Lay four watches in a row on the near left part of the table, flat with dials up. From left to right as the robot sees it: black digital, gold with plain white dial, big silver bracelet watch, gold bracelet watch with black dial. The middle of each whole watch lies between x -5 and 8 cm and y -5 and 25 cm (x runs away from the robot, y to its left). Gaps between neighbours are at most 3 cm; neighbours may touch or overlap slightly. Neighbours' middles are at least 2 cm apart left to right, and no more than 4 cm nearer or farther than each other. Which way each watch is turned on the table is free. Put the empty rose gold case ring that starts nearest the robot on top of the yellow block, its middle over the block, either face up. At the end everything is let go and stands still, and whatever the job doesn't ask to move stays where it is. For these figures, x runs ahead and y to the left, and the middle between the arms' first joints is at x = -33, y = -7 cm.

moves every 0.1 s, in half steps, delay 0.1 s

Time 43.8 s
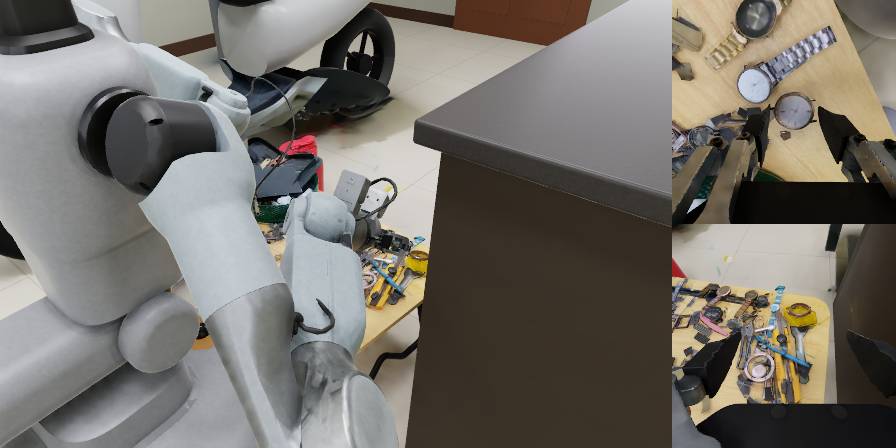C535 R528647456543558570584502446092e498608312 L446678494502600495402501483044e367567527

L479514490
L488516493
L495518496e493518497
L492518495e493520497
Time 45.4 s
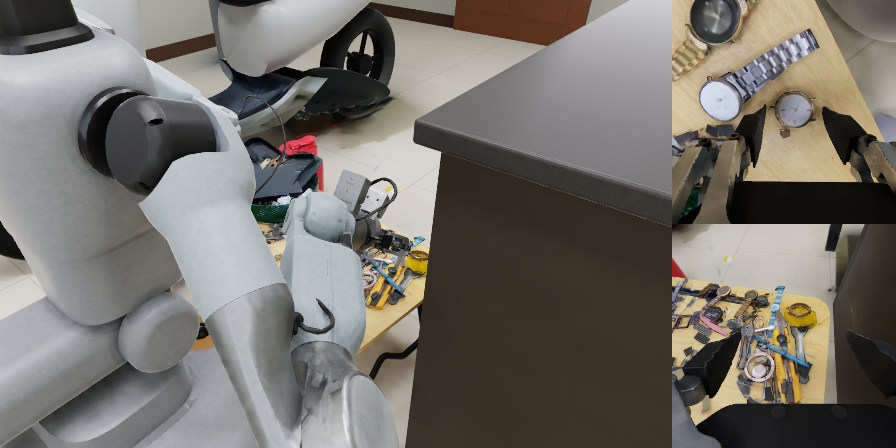C535 R528647456543558570584502446092e498608312 L441685491501600495402501482052e364571526

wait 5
L505476504500498500500
L511452510501494497500
L535450528501486494485
L546466542501482494485
L546478544502484496488
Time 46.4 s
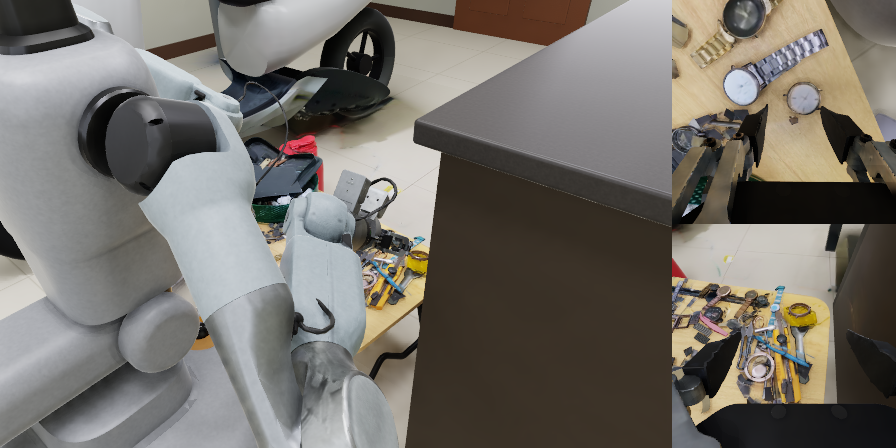C535 R528647456543558570584502446092e498608312 L445678494503600495403502476045e363569526

L546488544502484496500
L552494547502484496500e517518501
L551496548502484496500e516522499
L549498547501482494500
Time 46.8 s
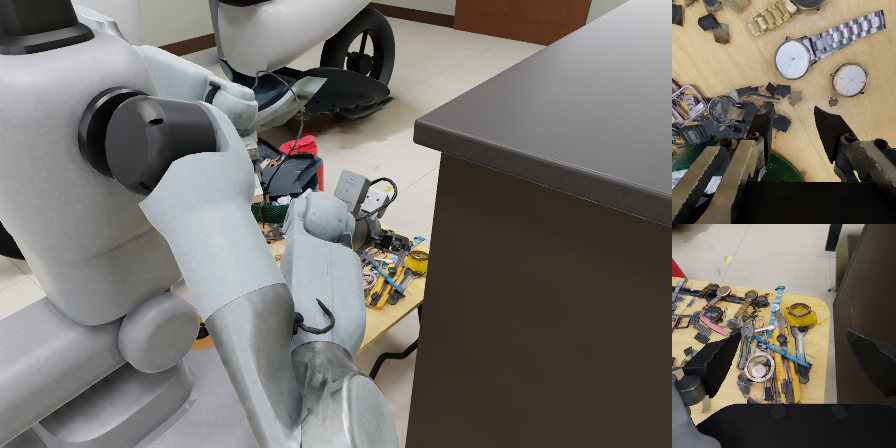C535 R528647456543558570584502446092e498608312 L453676502506600497406505467037e366570527

L552498550501482494500
L551498548502484496500
L551498548502482496500
L551498548499482496500
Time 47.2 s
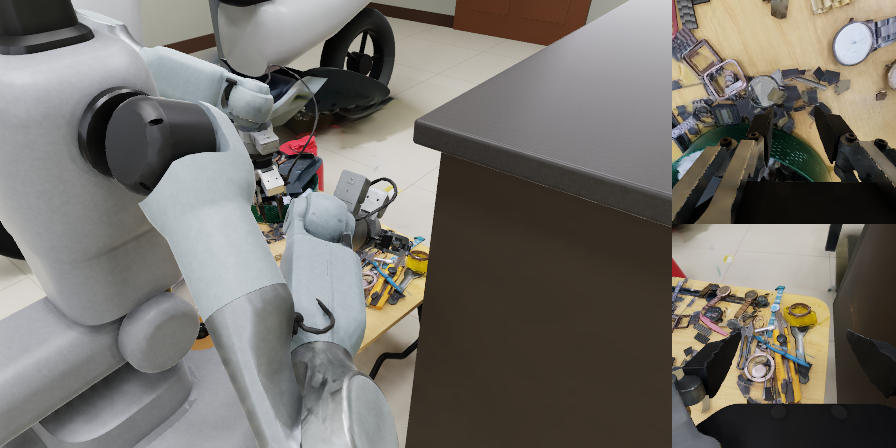C535 R528647456543558570584502446092e498608312 L464676512510600499411508455037e372573527

L547498546499484496500
L530498531501490497500
L522498524502492499500
L524498522501492497500
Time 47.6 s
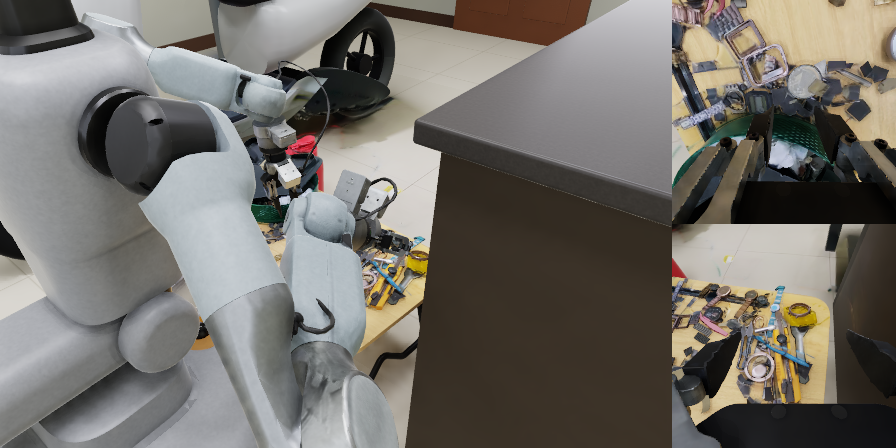C535 R528647456543558570584502446092e498608312 L472676520512599500415510448037e377574527

L526496521501492497500
L519498519499492498500
L516498513
L513498513502496499500
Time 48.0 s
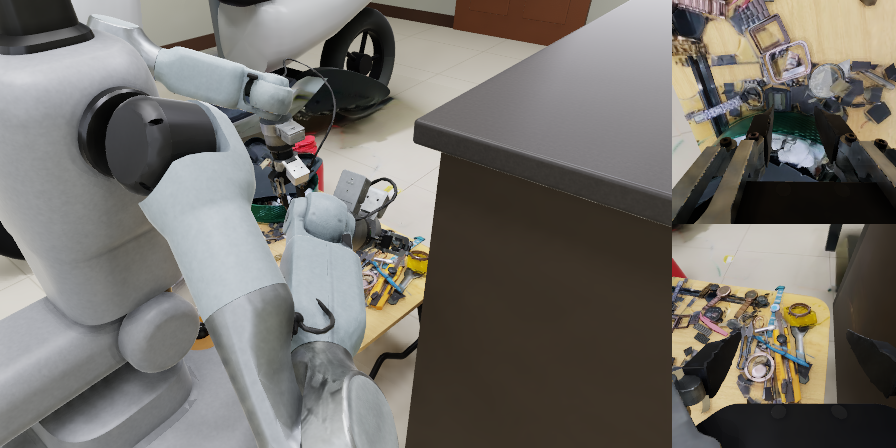C535 R528647456543558570584502446092e498608312 L476676523513599501418511444037e380575527

L513498508
L513498508499496498500
L510496512
L511496510501496497500
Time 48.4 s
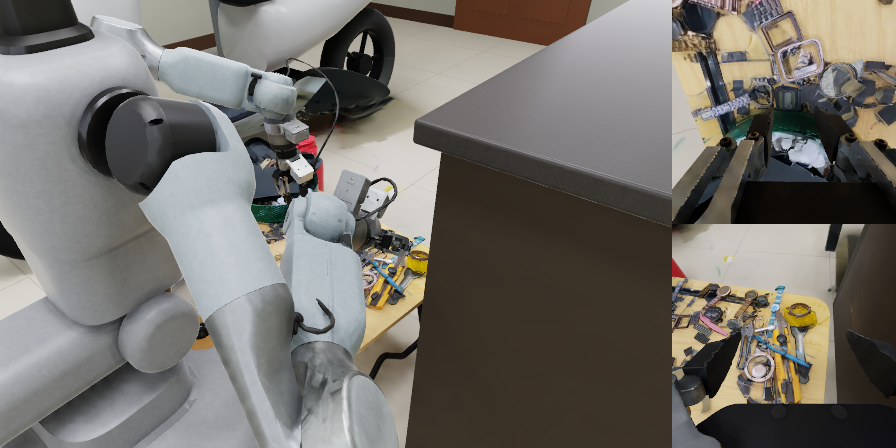C535 R528647456543558570584502446092e498608312 L478676525514599502419512442037e381576526

L508498505
L504498499
hold
hold
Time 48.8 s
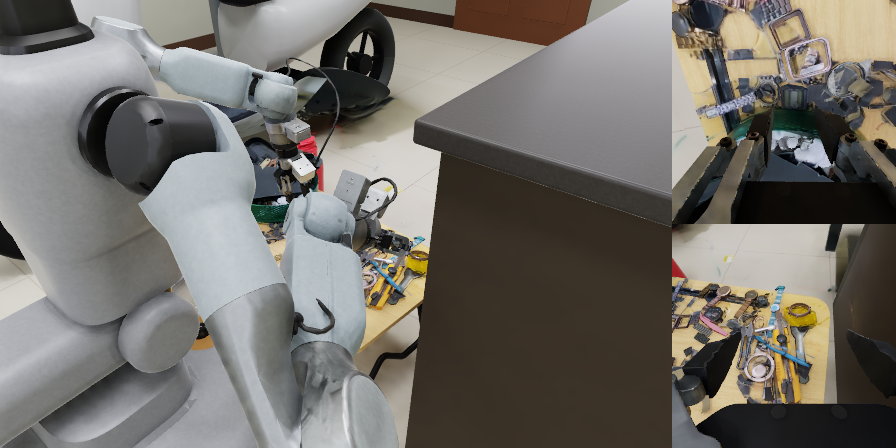C535 R528647456543558570584502446092e498608312 L479676526515599502420513441037e382576526

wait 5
L502512499
L502526499500498500500
L501534497498496501500
L501534497
L500526500
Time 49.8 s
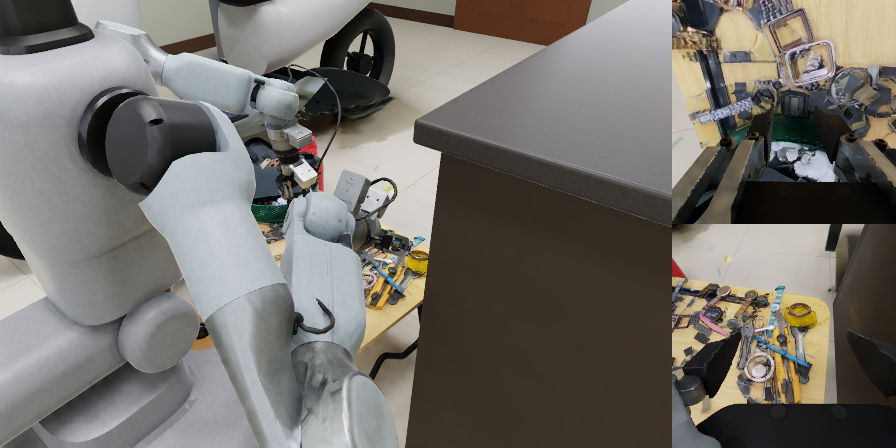C535 R528647456543558570584502446092e498608312 L480681526515599502421513440037e383578526

L498520501
L498514501
L497510499
L497506499501500502463
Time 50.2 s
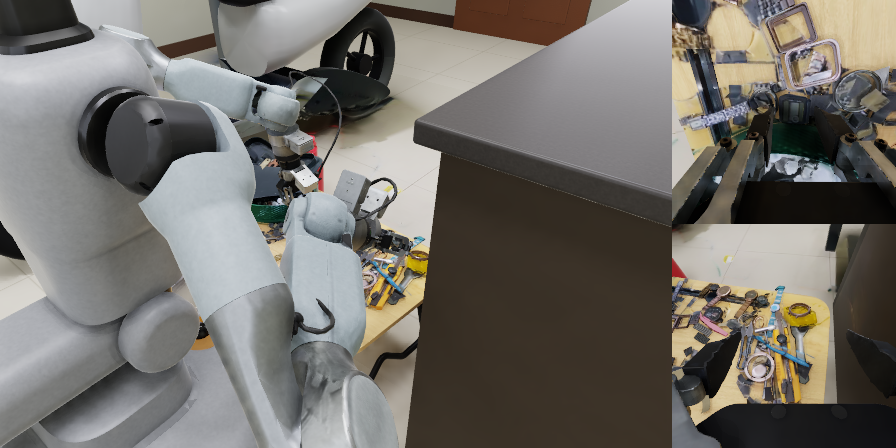C535 R528647456543558570584502446092e498608312 L480684526515599502422513439037e384580525

L498504501501500502463
L498504501501500502471
L497504502500500500471
L496504501500500500471
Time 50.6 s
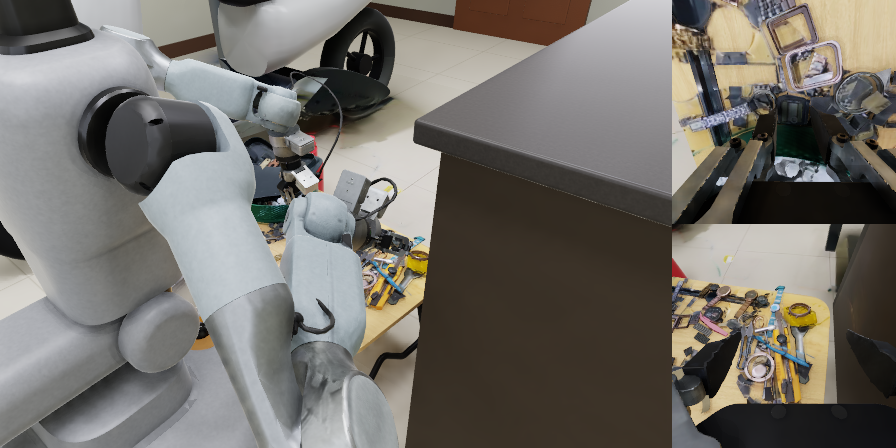C535 R528647456543558570584502446092e498608312 L481684526515599502422513439030e384580525

L496498501
L496494501
L496482501
L498472501
L498462501
L500456500
